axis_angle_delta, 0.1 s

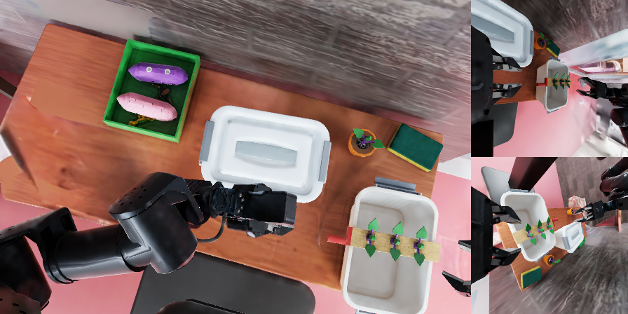R 272 -372 184, 19 72 -67, 95 -30 -4, 57. L 266 -50 189, 9 -70 -71, -99 -13 0, 29. Camera 203 27 1049, 17 5 -99, 27 -96 0

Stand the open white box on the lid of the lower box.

right position: -2.2 0.3 -0.5; rotation: -0.02 0.16 -0.99 15.6; gripper: 5.1
left position: 1.3 6.5 0.6; rotation: 0.29 -0.01 0.96 1.6; gripper: 3.0
